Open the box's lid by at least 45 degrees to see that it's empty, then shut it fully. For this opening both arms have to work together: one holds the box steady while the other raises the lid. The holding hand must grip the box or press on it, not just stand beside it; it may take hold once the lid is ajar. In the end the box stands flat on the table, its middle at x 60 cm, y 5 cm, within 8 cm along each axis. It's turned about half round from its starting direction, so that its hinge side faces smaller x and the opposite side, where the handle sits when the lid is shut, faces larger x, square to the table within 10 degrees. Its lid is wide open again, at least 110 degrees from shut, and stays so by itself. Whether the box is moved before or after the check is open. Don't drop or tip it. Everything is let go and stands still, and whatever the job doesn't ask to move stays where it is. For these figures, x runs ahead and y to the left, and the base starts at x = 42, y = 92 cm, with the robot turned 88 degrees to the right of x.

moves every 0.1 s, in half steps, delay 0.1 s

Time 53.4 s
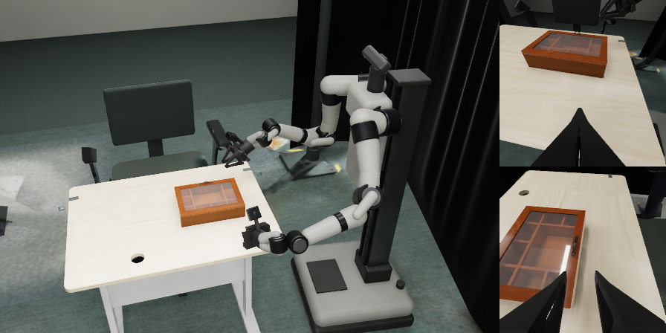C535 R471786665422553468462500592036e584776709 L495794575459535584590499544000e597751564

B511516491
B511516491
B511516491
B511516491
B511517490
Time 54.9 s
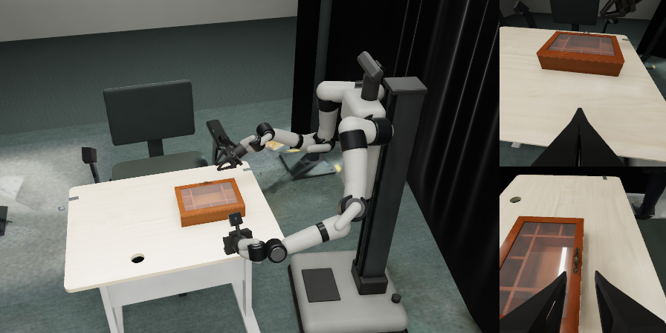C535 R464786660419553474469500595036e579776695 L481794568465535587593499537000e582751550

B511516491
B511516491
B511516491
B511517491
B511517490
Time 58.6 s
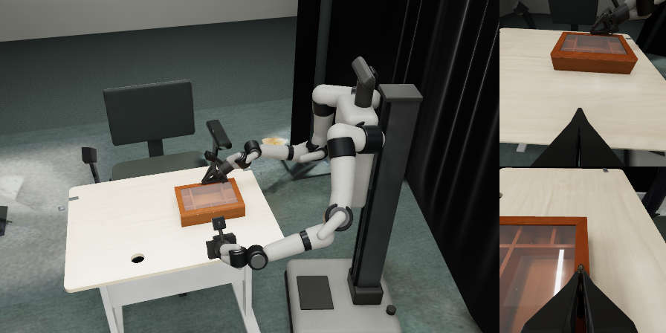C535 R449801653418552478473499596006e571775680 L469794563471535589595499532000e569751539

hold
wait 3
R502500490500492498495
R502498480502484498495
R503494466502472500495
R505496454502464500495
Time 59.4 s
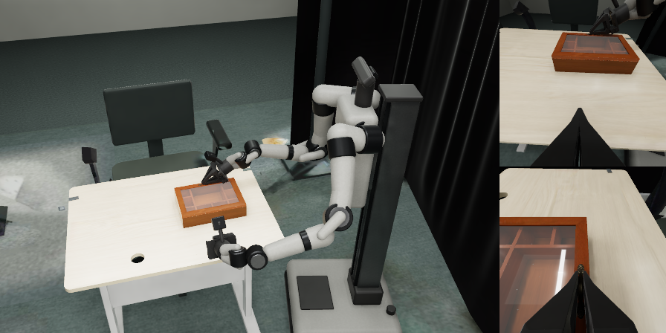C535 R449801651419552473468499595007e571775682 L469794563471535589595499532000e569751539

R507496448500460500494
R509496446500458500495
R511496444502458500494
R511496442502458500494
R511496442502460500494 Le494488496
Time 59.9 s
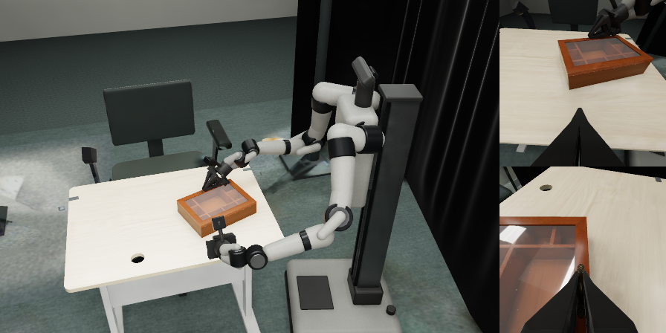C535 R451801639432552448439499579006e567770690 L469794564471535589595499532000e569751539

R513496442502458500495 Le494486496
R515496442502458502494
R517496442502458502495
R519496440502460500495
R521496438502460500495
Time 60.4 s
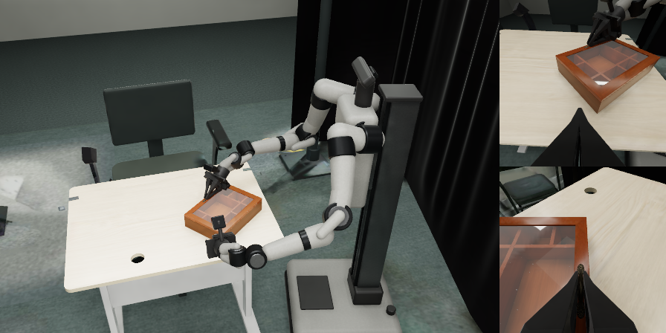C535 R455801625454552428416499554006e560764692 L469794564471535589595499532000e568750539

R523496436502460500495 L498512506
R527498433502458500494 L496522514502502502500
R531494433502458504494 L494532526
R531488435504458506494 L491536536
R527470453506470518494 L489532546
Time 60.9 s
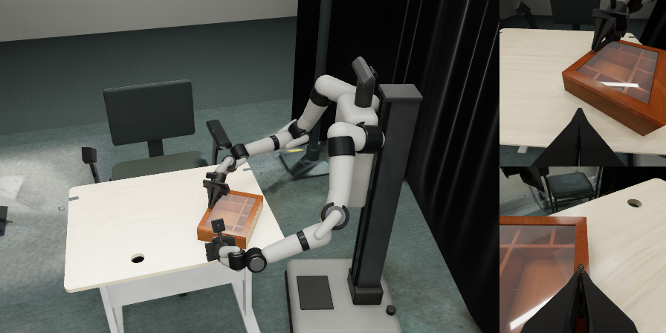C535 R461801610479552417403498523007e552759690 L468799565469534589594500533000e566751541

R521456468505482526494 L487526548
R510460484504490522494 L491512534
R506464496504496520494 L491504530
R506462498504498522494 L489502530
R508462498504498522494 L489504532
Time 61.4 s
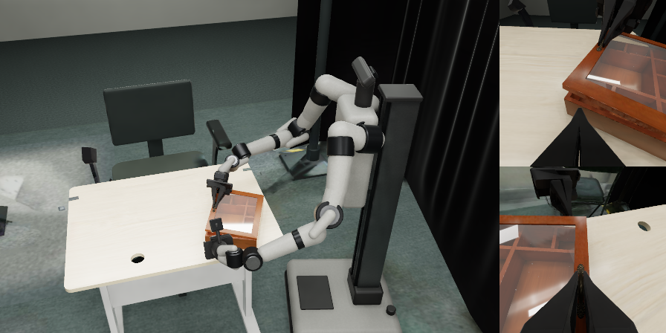C535 R465795605481552417402483512007e552758691 L466804573470534589595500532000e563753546

R504476498502500514494 L493500526
R500486498502500508494 L496504518
R500490496 L498510516
R500490496 L496510518
R502490494 L498514518
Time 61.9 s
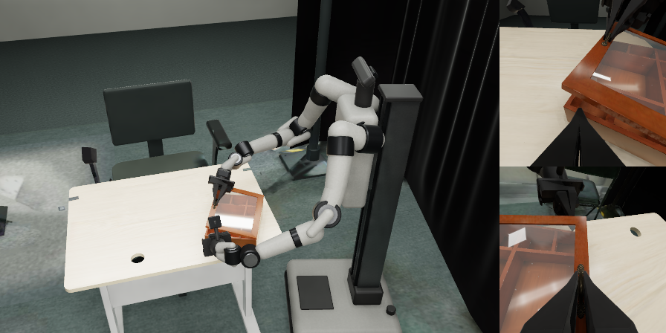C535 R466792605477552418404476512007e554758693 L464804576470534589595501532000e561754547

R502490494 L502516516
R502492494 L504520516
R502494494 L506524514
R504496494 L508520514
R504496494 L510514516
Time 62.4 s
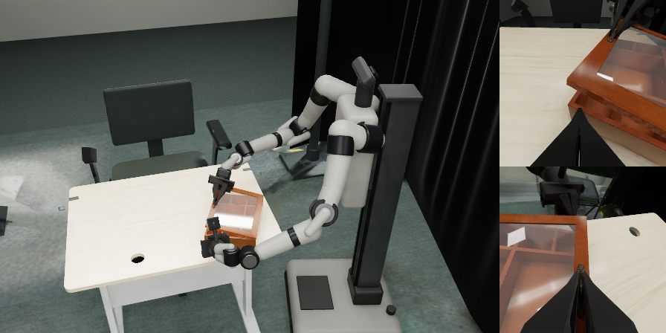C535 R466792605476552418404475512007e554758694 L462806576468534588594502534000e559754549

R504496496 L510512516
R502498496 L510512516
R502498496 L510512516
R502498496 L510512516
R502498496 L510512516
R502498496 L512512516
R502498496 L510512516
R502498496 L510512516
R502498496 L510512516
R502498496 L510512516
R502498496 L510512516
R510484496500498510494 L510512516
R516468494502498520494 L510512516
R522454494501498530494 L512512516
R526452495501500532494 L512512518
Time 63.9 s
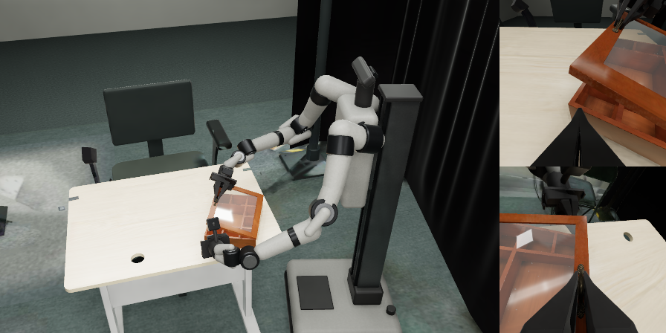C535 R467787605471551419407465511007e555757696 L462806576468534588594502534000e559754550

R534452495503498534494 L512512518
R538452495503498534494 L512512516
R540456495503498534494 L512512518
R542460495501498534494 L512514518
R546462495501498534494 L512514518
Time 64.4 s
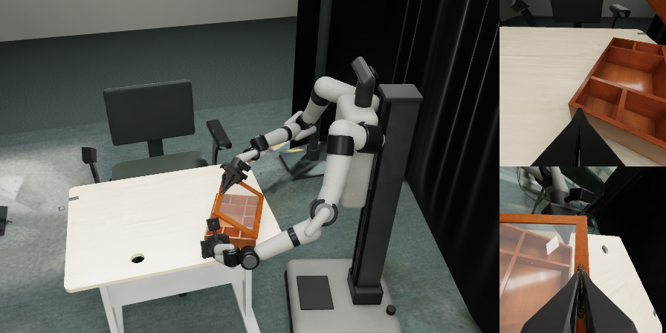C535 R475775604457542421423437509007e561756704 L462806576468534588594502534000e559754550

R548466493503498532494 L510512516
R534482495502498518494 L512512518
R530488495502498514494 L510510518
R532490497502500516494 L510512516
R534488495502498516494 L512512516
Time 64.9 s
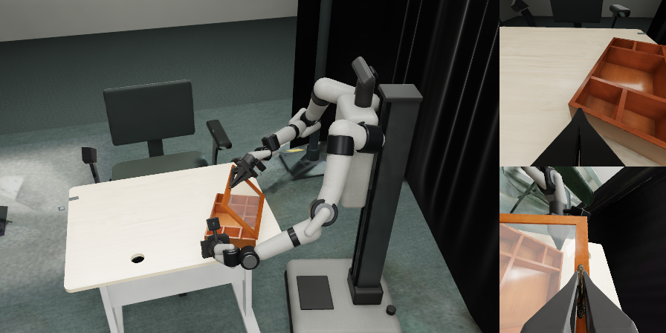C535 R483768603448533421440420506007e565755709 L462806576468534588594502534000e559754550

R524496499500498510494 L510510518
R520500498500498508494 L512512516
R520500498500498508494e500486512 L510512516
R520500496502498506494e498482512 L510512516
R518500498504498506494 L512512516
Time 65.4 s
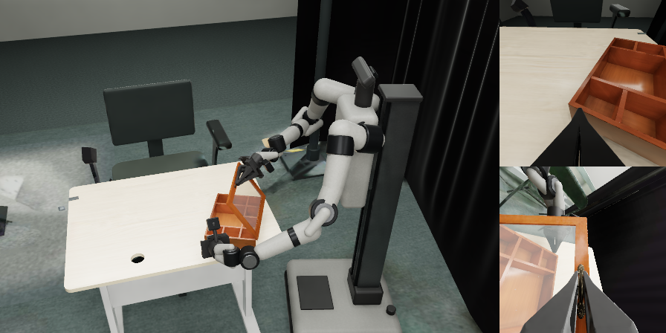C535 R488765602445527421450414506007e567754711 L462806576468534588594502534000e559754550

R516502498502500506494 L510510518
R516502500502500506494 L510512514
R508506502e500490506 L510512514
R504508502e496490506 L510510514
R500508502 L510510514
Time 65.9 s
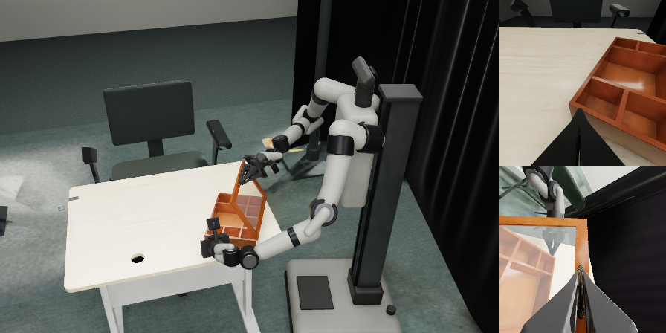C535 R491764601443524421455411505007e567752712 L462806576468534588594502533000e559754550

R498506504 L510510514
R498506504 L510510512
R498508504 L510512512
R498506504 L510512512
R498504502 L510510512
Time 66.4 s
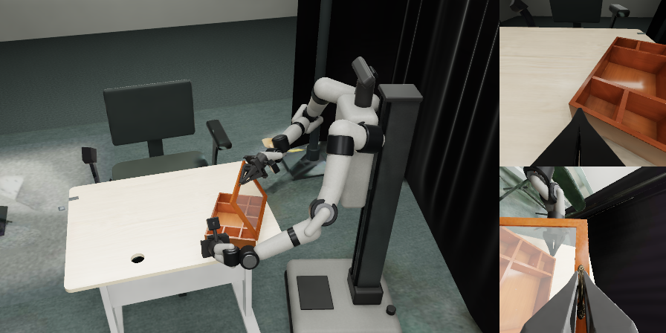C535 R491764601444524421455411505007e566751712 L462806576468534589594502533000e559754550

R498504502 L510508512
R498504502 L510510512
R498506504 L510512512
R498506504 L510512512
R498504504 L510510512
R498504502 L510508512
R498504502 L510510512
R498504502 L510512512
R484512504498500488494 L504504500
R470518505498500478494 L498494490
R456526507499500470494 L503488476502504498500
R452532507499500466494 L507480462504504502500
R448536511499500464494 L521470458506504502500
R448540511499500464494 L529462457506502504500
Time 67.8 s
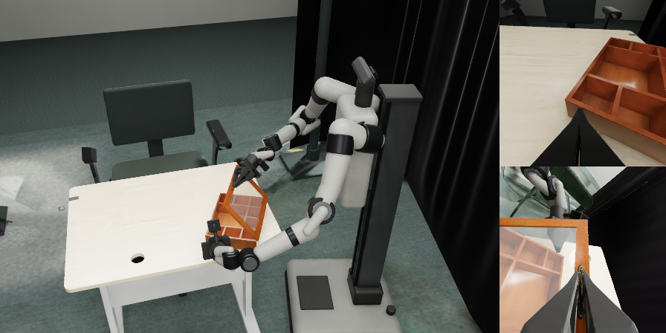C535 R484769602450533420436424508007e564753710 L465806574473532591596499529000e558753550

R450540511499500464494 L539456459504504504500
R450542511499502464494 L551468461e557486441
R454544511499502464494 L559474467502502498500e563480439
R456544511499502464494 L555472465
R460546509499502464494 L553468467500500500500
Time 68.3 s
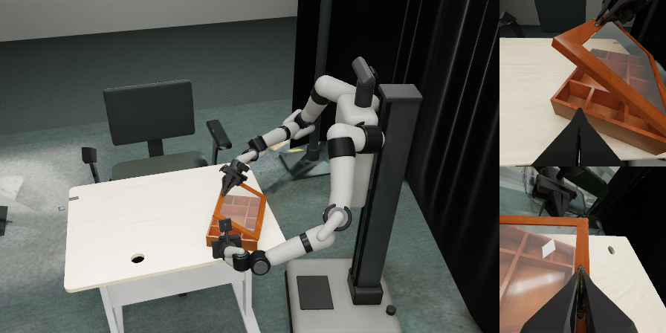C535 R474780603464545418415448510007e558755703 L476797568477527593597500524000e570751539

R462548509497502464494 L553466473502500500500
R464548511497502464494 L553468473
R468548511497502464494 L552468475500498500500
R476526510498502480494 L530480481
R478522510500504482494 L526482484
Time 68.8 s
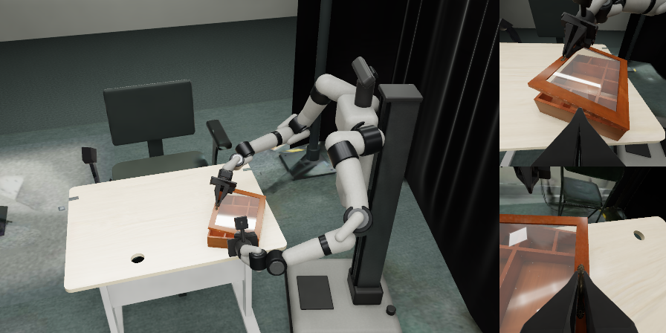C535 R468793603480551417403477510007e552756694 L489791564478526594597498523000e584745529

R480526510498504480494 L524472488500500504500
R478524512498504480494 L526474487
R480516510498504486494 L520478484
R482510512500502488494 L516480490
R482506512500504490494 L512482490500498502500
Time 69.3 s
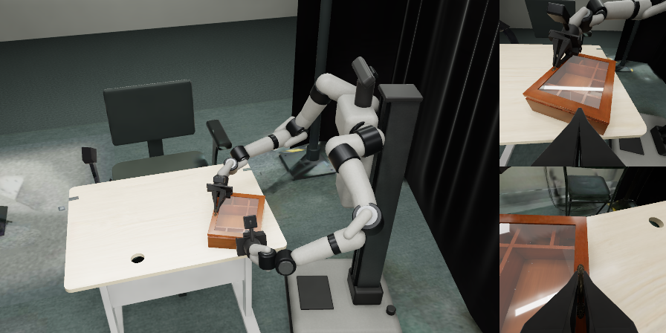C535 R467800603488553416401492509007e550756689 L497788563479525594597498522000e589740525

R482504512500504492494 L508482492
R484500510498504496494 L502484492
R484504512498504494494 L496486494
R486510514500504492494 L492486494
R486516514500504490494 L492486496
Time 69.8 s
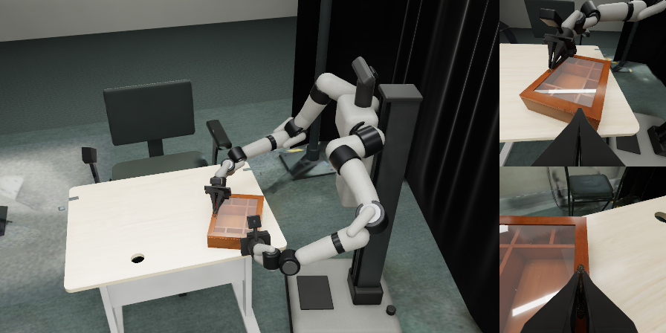C535 R466801603491553415400498509007e548755687 L499787562479525595597498522000e591737523

R488512514500506492494 L492486494
R490510514502506496495 L490484494
R492508514502506496495 L494488496
R492508514502506496495 L496494498
R492508514502506498495 L498494500
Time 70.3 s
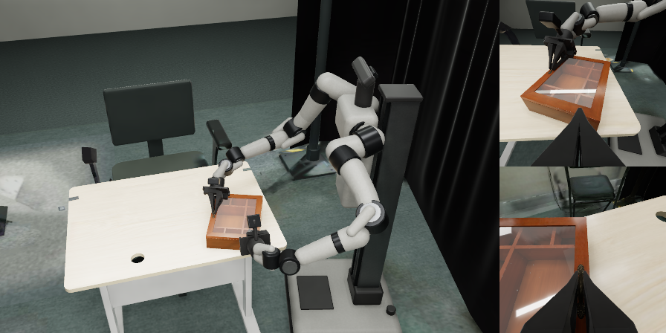C535 R465801602493552415400500509006e547755685 L499786562478525594597499523000e591736523

R492508516
R494508512
R494508512
R496506510
R498506508
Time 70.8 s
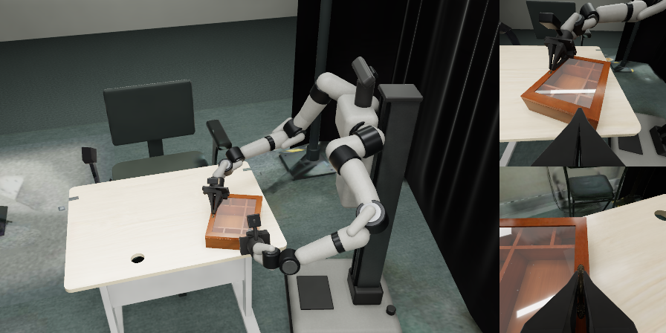C535 R464801603492552415400501510006e547755686 L499785562478525594597499523000e591736523

R498506508
R498506508
R500506506
R500506506
R500506504
R500506504
R500506504
R500506504
R500506504
R500506504
R500506504
R500506504
R504484504504500512494
R506464504503500526495
R514448500505498534495
R516434490503496538494
R520426486503494540494 L506494498
R526428485503494540494 L514490496
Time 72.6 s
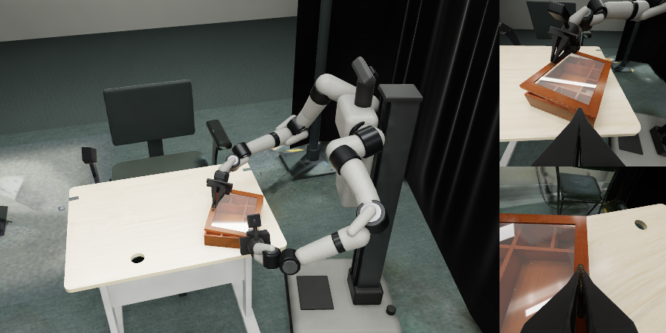C535 R465794605478553418403480513007e552756693 L499785562477525594597500524000e591735522

R532428485503494542494 L522488495
R536430485503494540494 L526494497
R540434483503492540494 L528494497
R544438483503492540494 L530494497
R550440483503492540494 L534494499
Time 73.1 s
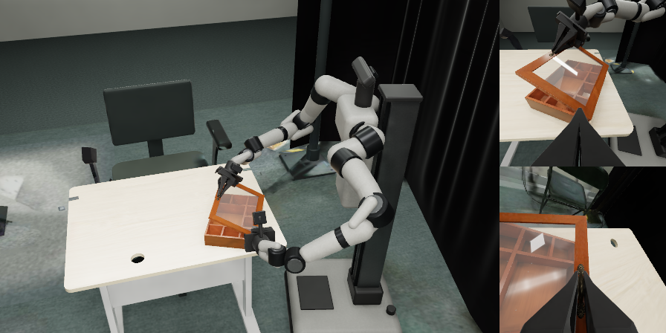C535 R471781605461547421415448511007e557754703 L503780560476523594597501524000e591725519

R554442483501494538494 L536494499
R556448481501494538494 L538496501
R558452481503494538494 L532488503
R564456479503492536494 L528478509
R568460480503492536494 L530482511
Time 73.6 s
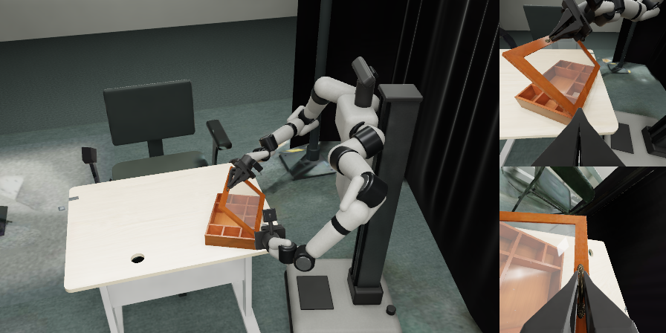C535 R481770604447534422438422508007e563752710 L511778561477524594597500523000e584707519

R568464480503494536494 L530486515
R570470482503494534494 L528488521
R570474482503494534494 L523492527
R572478482503494534494e508480514 L517494526
R574482482503494532494e506480512 L511494526
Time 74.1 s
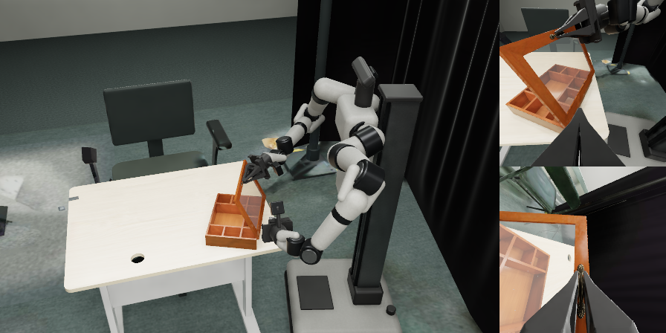C535 R495762602439517423468405504007e568751714 L517775567477524594597500524000e581699521

R572488482503492532494 L507494526
R570492483503494532494 L501496526
R566498483503494528494 L500498522
R546500487502496516494 L502500514
R538504487502496512494 L500498510
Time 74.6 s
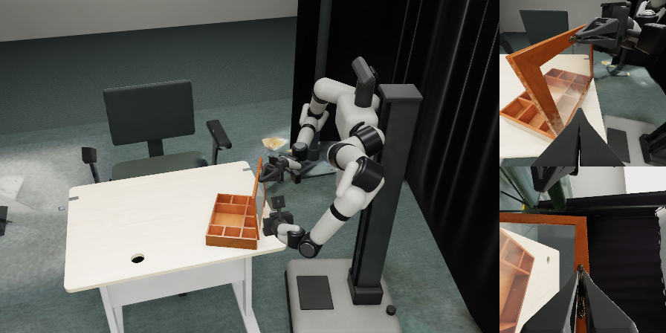C535 R509760600437501423498400501007e571749716 L518773573477523594597500524000e580697522

R540506487502496514494e500498498 L498500510
R538508487504496512494e500498496 L498500510
R528506489504496508494 L500500508
R524506490502496508494 L500502504
R522508490502496506494
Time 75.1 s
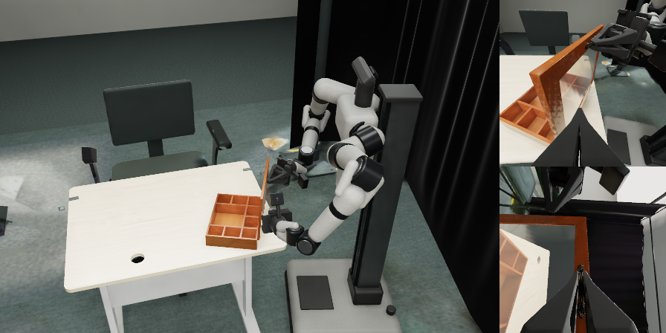C535 R516760599437493422511401499007e572750715 L517773575477524594597500524000e580696522

R522508490502496504494
R520508490502498504494
R522508490502498506494
R516508490
R508506492
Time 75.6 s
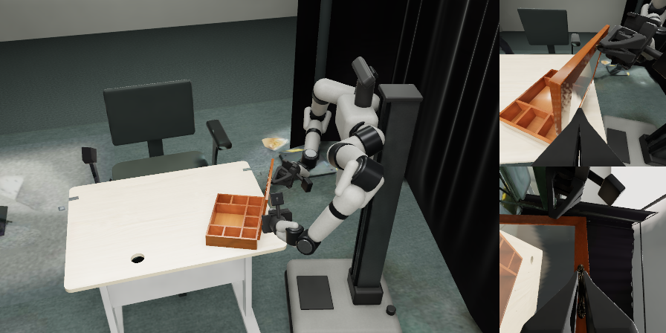C535 R520761599438489422520402499007e573751715 L517773575477525594597500523000e580696522

R504504492502496496494
R504504492502496496494
R504504494
R504504494
R504504494
R504504494
R504504494
R504504494
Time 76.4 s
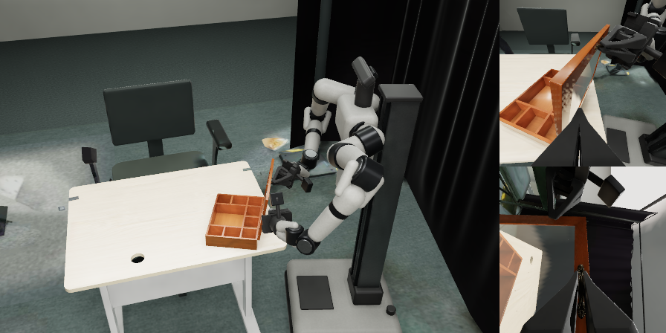C535 R520761598438489422520402499007e573751715 L517773575478525594597500523000e580696522

R504504496
R504504496
R502504498
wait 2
R500502500500500498520
R500502500500500498520
R500500500500502498517
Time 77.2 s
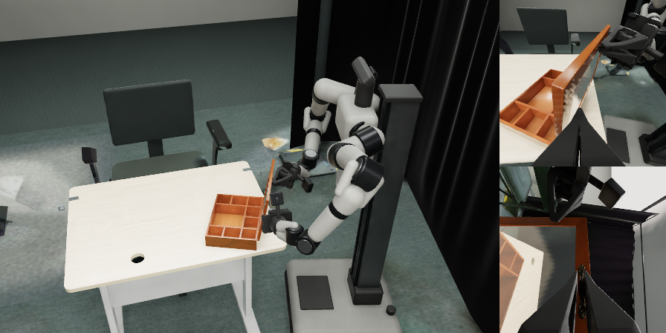C535 R520763598439491421518402498016e573751715 L517773575478525594597500523000e580696522

R500486500
R500486500
R498488500
R498490500
R518496508
R540500515
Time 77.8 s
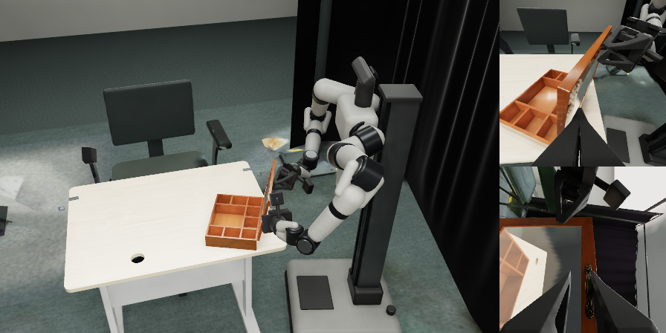C535 R521764598439492422517402497025e574750715 L517773575478525594597500523000e580696522

R547516533508494492500
R541524551514490484500
R519514540512494490500
R509516542512494490500
R509520552512492486500
